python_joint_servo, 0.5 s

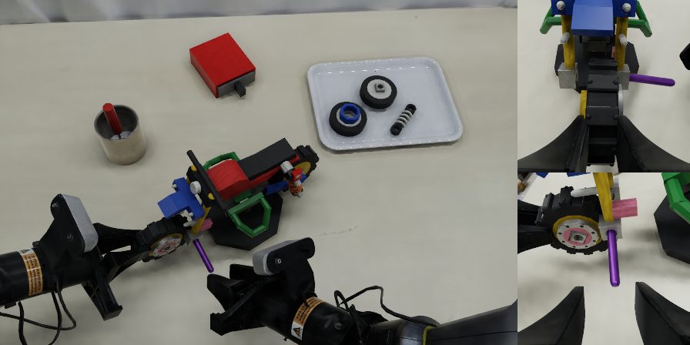R joints 73 100 -24 24 -42 27, 180 31 89, 52 69 -50, 46 -72 -51, 34. L joints 11 93 -13 81 -56 -20, 228 154 94, 41 -76 -51, -88 -48 0, 21. Camera -6 20 737, 47 -5 -88, -4 -100 4
right.servo_j([1.270, 1.738, -0.426, 0.425, -0.729, 0.473])
right.gripper.move(0.034)
left.servo_j([0.193, 1.623, -0.234, 1.414, -0.969, -0.344])
left.gripper.move(0.021)

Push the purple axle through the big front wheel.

right.servo_j([1.268, 1.738, -0.419, 0.426, -0.717, 0.467])
left.servo_j([0.141, 1.624, -0.263, 1.379, -0.936, -0.381])
left.gripper.move(0.000)
